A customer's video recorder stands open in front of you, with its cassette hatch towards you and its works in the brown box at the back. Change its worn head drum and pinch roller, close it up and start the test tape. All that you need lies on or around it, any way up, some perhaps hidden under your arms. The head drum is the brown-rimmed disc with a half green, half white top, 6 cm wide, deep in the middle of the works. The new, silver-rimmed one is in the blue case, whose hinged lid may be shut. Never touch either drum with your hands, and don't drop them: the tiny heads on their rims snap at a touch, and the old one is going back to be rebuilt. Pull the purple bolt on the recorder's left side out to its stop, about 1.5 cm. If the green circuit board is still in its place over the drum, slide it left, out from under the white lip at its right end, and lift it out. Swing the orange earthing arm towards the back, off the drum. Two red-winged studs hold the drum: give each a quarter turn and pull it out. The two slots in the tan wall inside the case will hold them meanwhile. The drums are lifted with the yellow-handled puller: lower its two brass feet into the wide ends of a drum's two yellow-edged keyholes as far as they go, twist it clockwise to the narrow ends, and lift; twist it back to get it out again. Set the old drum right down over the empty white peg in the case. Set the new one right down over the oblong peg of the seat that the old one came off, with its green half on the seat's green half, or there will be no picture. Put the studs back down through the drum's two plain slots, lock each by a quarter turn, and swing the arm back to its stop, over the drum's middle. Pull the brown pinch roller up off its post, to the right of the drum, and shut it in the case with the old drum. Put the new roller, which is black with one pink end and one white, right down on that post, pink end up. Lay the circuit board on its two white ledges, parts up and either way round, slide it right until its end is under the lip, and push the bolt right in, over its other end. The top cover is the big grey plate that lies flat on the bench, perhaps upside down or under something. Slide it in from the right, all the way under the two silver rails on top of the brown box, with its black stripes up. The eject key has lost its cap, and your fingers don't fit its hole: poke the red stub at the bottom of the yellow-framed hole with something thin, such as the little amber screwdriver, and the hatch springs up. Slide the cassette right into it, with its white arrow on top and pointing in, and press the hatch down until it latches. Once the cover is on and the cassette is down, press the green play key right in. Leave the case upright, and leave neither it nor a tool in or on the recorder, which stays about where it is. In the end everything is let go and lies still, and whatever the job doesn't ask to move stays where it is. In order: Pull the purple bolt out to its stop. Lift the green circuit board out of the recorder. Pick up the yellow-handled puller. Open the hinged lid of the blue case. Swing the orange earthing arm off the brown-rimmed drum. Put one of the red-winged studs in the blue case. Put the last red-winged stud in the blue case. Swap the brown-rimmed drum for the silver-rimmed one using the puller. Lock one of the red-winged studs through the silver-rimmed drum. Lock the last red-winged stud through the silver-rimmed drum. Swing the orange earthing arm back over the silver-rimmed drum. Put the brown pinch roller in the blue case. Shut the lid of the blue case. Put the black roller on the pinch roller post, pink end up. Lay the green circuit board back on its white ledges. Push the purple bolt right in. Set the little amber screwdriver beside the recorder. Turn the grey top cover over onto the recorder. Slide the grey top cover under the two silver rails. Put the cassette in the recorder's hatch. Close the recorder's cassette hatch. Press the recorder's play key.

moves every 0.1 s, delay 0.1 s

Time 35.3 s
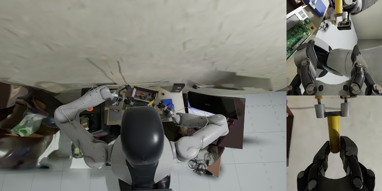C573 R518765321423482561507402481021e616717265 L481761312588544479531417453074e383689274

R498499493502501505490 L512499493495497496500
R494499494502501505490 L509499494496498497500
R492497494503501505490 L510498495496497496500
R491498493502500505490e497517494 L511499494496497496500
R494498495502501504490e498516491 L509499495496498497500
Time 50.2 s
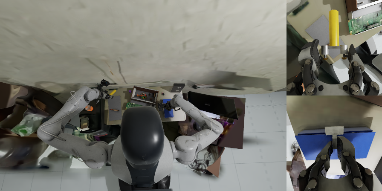C573 R550818316468595497490500600009e614732258 L422774333536591522586477454059e369689252

R514489502498501517500
R514490502498502518500e510479497
R515490502498502517500
R516491502499501516500
R516491503499500517500
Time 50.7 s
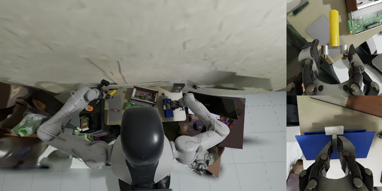C573 R554812316437578494491500600009e618726255 L422774333536591522586477454059e369689252

R516492503498501517500
R515493504498501517500
R513493503498501518500
R507497503499501511517
R503501502499501502517e498498506
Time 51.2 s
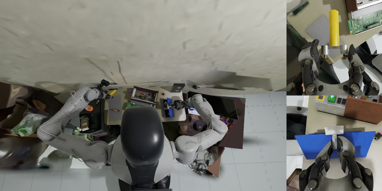C573 R560808317416554492491500600011e617726258 L422774333536591522586477454059e369689252

R499500501500500500512e500496504
hold
hold
hold
hold
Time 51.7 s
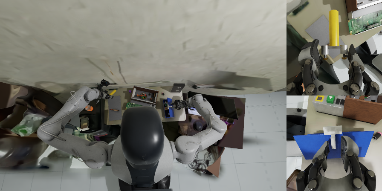C573 R560808318416553493491500600025e617725259 L422774333536591522586477454059e369689252

R505495499500500494500
R509489498501500487500
R504487499503500484500
R497490497503500482500
R492492495502499481500
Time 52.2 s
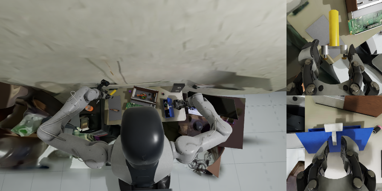C573 R562806317428569494492501600025e620720255 L422774333536591522586477454059e369689252

R491491495502499481500
R491491496502499482500
R491492496502499482500
R491493496502499481500
R489492495502499482500
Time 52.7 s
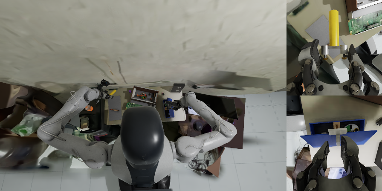C573 R559803314458591496493501600025e622714255 L422774333536591522586477454059e369689252

R486493496502498482500
R485495496502498482500
R474500496502498482500
R466505496502498481500
R469518496501497484500
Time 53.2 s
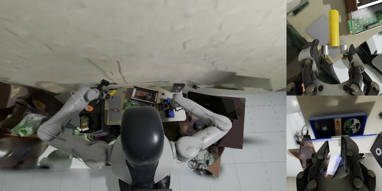C573 R553802313493600499494500600025e616715265 L422774333536591522586477454059e369689252

R477529497501497486500
R490523497500499490500e476505525
R505508497499499497500e496493507
R523498502
R533492503500501501500
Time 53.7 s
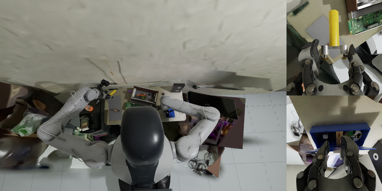C573 R547810312508600500491500600025e607718277 L422774333536591522586477454059e369689252

R535489503500501503500
R536490504500501503500
R536493504500502503500
R523496503
R521499503500502501500
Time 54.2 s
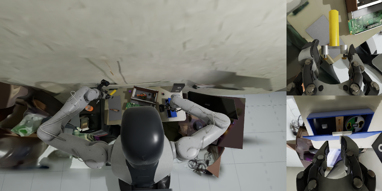C573 R561806313502600500491501600025e616714266 L422774333536591522586477454059e369689252

R522501502500500502500
R519501502
R503487500
R490473499
R490479502
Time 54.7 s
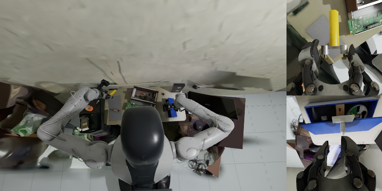C573 R567803313501600499492501600025e619712262 L422774333536591522586477454059e369689252

R497492503
hold
hold
R499508504500499496500
R497514507501498493500
R494516506500498493500
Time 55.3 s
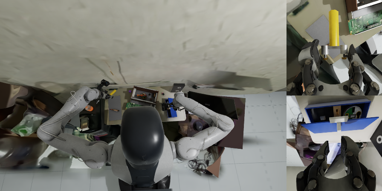C573 R565801315504600501491500600025e618711264 L422774333536591522586477454059e369689252

R495514505500498494500
R496511504500498495500
R497509502500499496500
R499508502
R500507501e496496506
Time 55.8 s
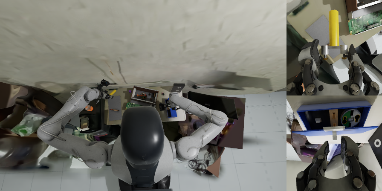C573 R564806317513599501489500599025e613714271 L422774333536591522586477454059e369689252

R501507500e497495505
R502506502
R501506502
R500504500500499499492
R500502499500499499492
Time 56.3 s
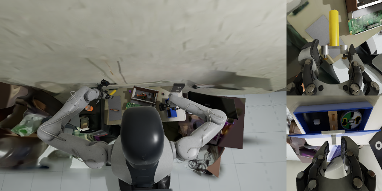C573 R564809318513599501488500599024e612713273 L422774333536591522586477454059e369689252

R500501499500500500485
R500501499500500500487
R500501500500500500490
R500500500500500500492
R500500500500500500495
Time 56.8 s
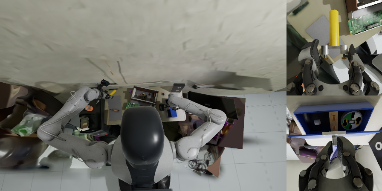C573 R564810317514599502488500599009e612713272 L422774333536591522586477454059e369689252

R500500500500500500495
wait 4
R504498500499500506491
R507496501498500513491
R512494502498501515491
R513494502498502515491
R514494502498502515491
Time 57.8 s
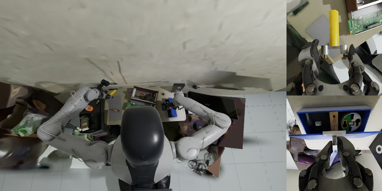C573 R565808317495600499486501599009e617712266 L422774333536591522586477454059e369689252

R514495502498502514491
R514496502498502514491
R514497503499501515491
R514498503499501515491
R515498502498502514491
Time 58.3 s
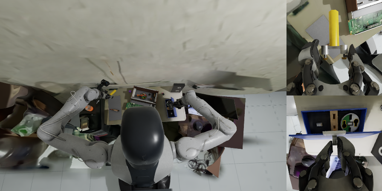C573 R570806318467594495486500599009e621711257 L422774333536591522586477454059e369689252

R515499502498502514491
R516500503498501514491
R515501503498501513491
R514501503498501513491
R513502503498501514491
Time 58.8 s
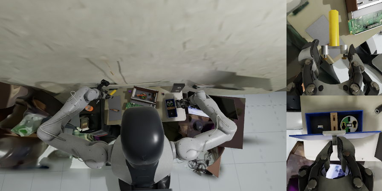C573 R576806319442581493487500599009e621710258 L422774333536591522586477454059e369689252

R512503503498501514491
R507503502498500508491e492501517
R506504502498500506491e491501517
R506503502499499507491
R507504502499500507491
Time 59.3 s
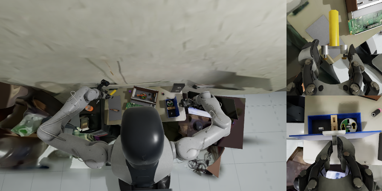C573 R580806319427568491487500599009e617713265 L422774333536591522586477454059e369689252

R507504501499500508491
R507505501499500508491
R506505501498500507491
R503504501499500503491
R501503501
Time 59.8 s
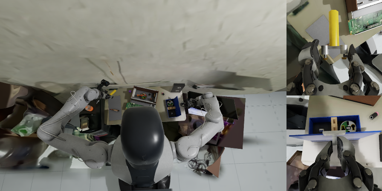C573 R583807320418556490487500599009e612719271 L422774333536591522586477454059e369689252

R500503501
R500503501
R500502500
R500502500
R500502500
R500502500
R500502500
R500502500
R500502500
R500502500
R500502500
R500501500500500500517
R500501500500500500517
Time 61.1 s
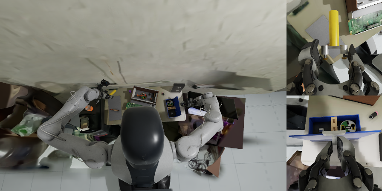C573 R583807320418556490488500599010e612719271 L422774333536591522586477454059e369689252

R502488500500500500514
R504475501
R504479503
R502491502
R501498500
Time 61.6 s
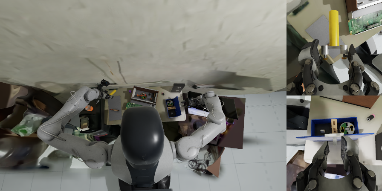C573 R584802320418556489487500599025e614715269 L422774333536591522586477454059e369689252

hold
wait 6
R490482503500500499500
R480465505500500498500
R469470510503501497496
R465486512503501495500
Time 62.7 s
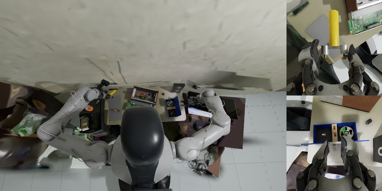C573 R579795321420559490488501599025e617710266 L422774333536591522586477454059e369689252

R463493509502500494500
R477494506502500497500
R477497505502500497500e498490504
R471503508502501493500e496489508
R462502508502499491500
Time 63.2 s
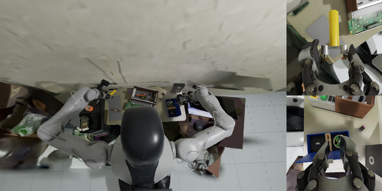C573 R566793326426568494492499600022e619707264 L422774333536591522586477454059e369689252

R474500505501499495500
R475500505501500495500
R470503508502501492500
R460501508502500492500e487488521
R474500504502499496500e489488516
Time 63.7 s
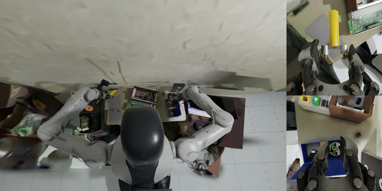C573 R552795330436577498494498600022e616703269 L422774333536591522586477454059e369689252

R476501504502498494500
R471503508502501491500
R460500508502500491500
R474500504501499495500
R474499504501499495495
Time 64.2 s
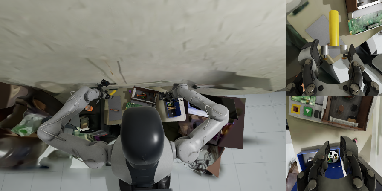C573 R538796333447585501495496600022e609699278 L422774333536591522586477454059e369689252

R470500509502501492495
R461498509503500491500
R474498505502499494500
R474497504501499494500
R470498509502502491500
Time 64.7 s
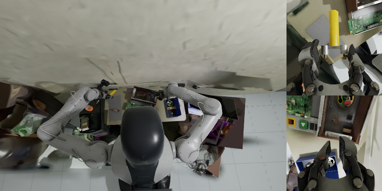C573 R526796337458591504497494600018e599696287 L422774333536591522586477454059e369689252

R461495511503501491500e466500521
R474497505502499495500e479503512
R474498505501500495500
R471499509502502491500
R460495510503501490500
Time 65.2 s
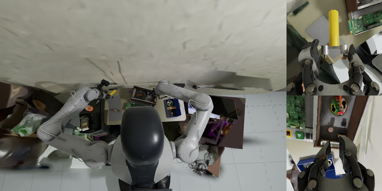C573 R513794342472596509499491600018e586695295 L422774333536591522586477454059e369689252

R474497504502500494500
R474504505502499495500e473509509
R472510509502501492500e463515510
R464511506501501493500
R475508502500500496500
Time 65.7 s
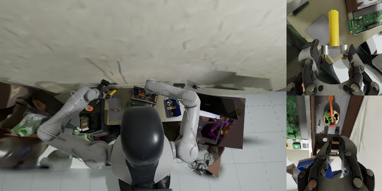C573 R499795347486598513500487599018e569697300 L422774333536591522586477454059e369689252

R485512501501500498500
R490515501501500498500
R490516500
R491514500500500499500
R493512499
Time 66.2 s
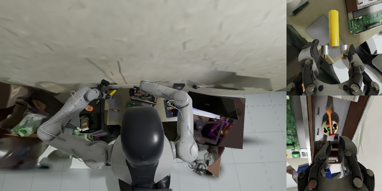C573 R493801349490598515500485599018e558702302 L422774333536591522586477454059e369689252

R494509499500500499500
R494507500
R495507500
R496507499500500499500
R495507498
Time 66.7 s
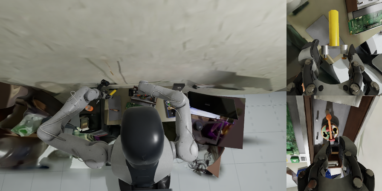C573 R491805350491598515500485599018e554705302 L422774333536591522586477454059e369689252

R495506498
R497504499
R499502499
R499501498
R499501498
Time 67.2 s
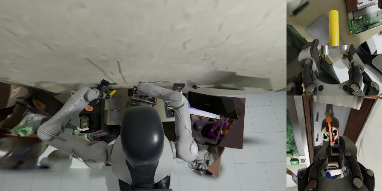C573 R490806350491598515500485599018e553707302 L422774333536591522586477454059e369689252

R499501498
R499501498
R499501499
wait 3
R500515499
R501530498500501499500
R502524496
R500515497
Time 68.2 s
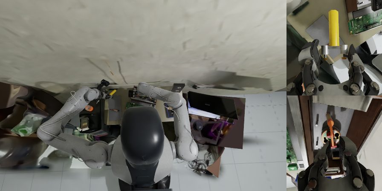C573 R490813349492599515500485599018e551710301 L422774333536591522586477454059e369689252

R500513501
R500511502500492499500
R500504504501484498500
R499500507502483497500
R499499508502482497500
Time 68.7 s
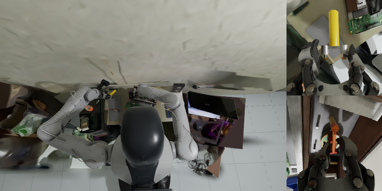C573 R490818350492599514485485598018e548713300 L422774333536591522586477454059e369689252

R498498508502482497500e495502499
R499498508502482497500e495503499
R497499507502483498500
R497500506502483497500
R496499506502482497500
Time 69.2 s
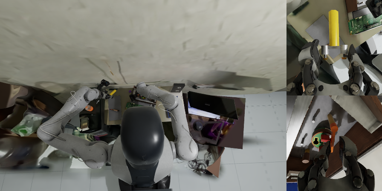C573 R489818353492599515452483586018e545713300 L422774333536591522586477454059e369689252

R496498507502482497500
R496498507502482497500
R495498507503482497500
R495498506503482497500
R495498505502482497500
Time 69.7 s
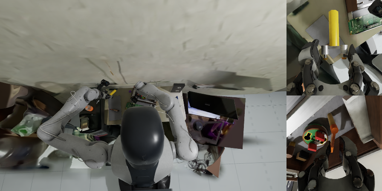C573 R487818355492599515425484564018e539713299 L422774333536591522586477454059e369689252

R495498506502482497500
R494498506502482497500
R494498505503482497500
R493498505503481497500
R493498504502481497500
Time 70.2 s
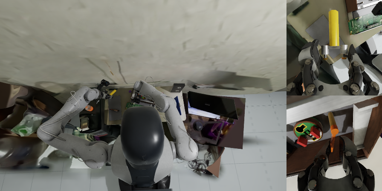C573 R484818356492599515407487535018e533712297 L422774333536591522586477454059e369689252

R493498504503482497500
R496499502502490498500
R498499501
R499499502
hold
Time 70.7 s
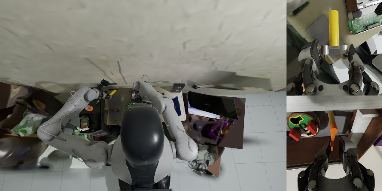C573 R482818357492598516402490516018e530712296 L422774333536591522586477454059e369689252

hold
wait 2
R501487500500504501500
R502474499499508502500
R508474496497499499500
R513482491495489496500
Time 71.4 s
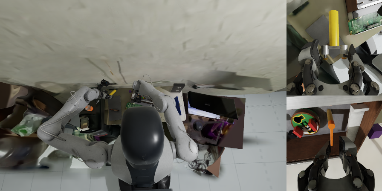C573 R482812356492599514403489520018e532707297 L422774333536591522586477454059e369689252

R514497489495487495500
R512505491496489496500
R509508491497491496500e504507501
R505505495498495498500e506507502
R503505495497497500500
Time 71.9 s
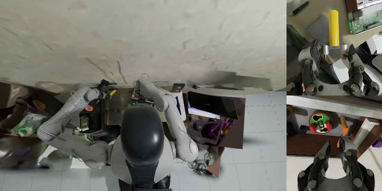C573 R487812351497600506400497501018e532704298 L422774333536591522586477454059e369689252

R505504496498496499500
R506505496498496498500
R505504495498496498500
R504504496499496498500
R504504496498496499500
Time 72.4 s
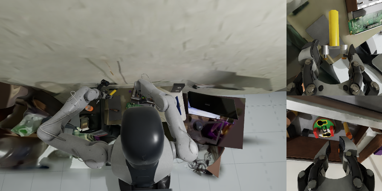C573 R489814349499600502400499494018e533705298 L422774333536591522586477454059e369689252

R504504495498496499500e505506501
R503502498e505505501
R500501498
hold
hold
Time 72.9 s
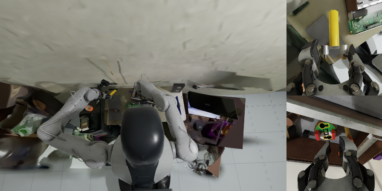C573 R490815347500600501401500489018e534707298 L422774333536591522586477454059e369689252

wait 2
R502506501500499500500
R502511501
R501513500
R499511499499498500500
R499509499
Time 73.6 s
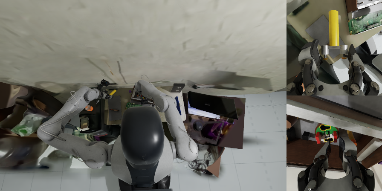C573 R491819348500600500401500488018e533710298 L422774333536591522586477454059e369689252

R500506500
R499506499
R499506499
R499507499e503510499
R499505499e504509500
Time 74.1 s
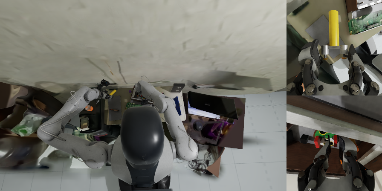C573 R491822348501600500401501486018e532714297 L422774333536591522586477454059e369689252

R498503498500501501495
R500501500500500500495
R500500500500500500492
R500500500500500500493
R499500499500500500495
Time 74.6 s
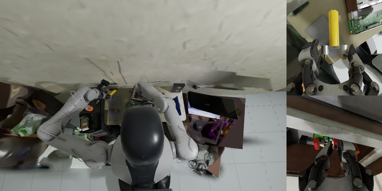C573 R491823348500600500401500487009e533716297 L422774333536591522586477454059e369689252

R499500500500500500495
R500500500500500500495
R500500500500500500495
R500500500500500500505
hold
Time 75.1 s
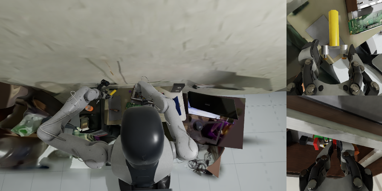C573 R491823348500600500401500487007e533716297 L422774333536591522586477454059e369689252

hold
hold
R500500500500492500500
R500500500500484500500
R500500500500481500500
R500500500500481500500
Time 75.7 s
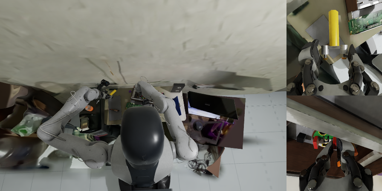C573 R491823348500600500404500472007e533715297 L422774333536591522586477454059e369689252

R500500500500481499500
R500499500501481499500
R500500500501481500500e503500501
R501500500500481500500e504502501
R500500499499483500500
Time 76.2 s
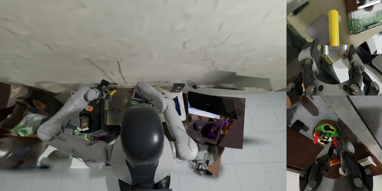C573 R491823348500600501421501439007e532715297 L422774333536591522586477454059e369689252

R500500500500482500500
R500500500500481500500
R500500499500481500500
R499500499500481500500
R498500498500481500500
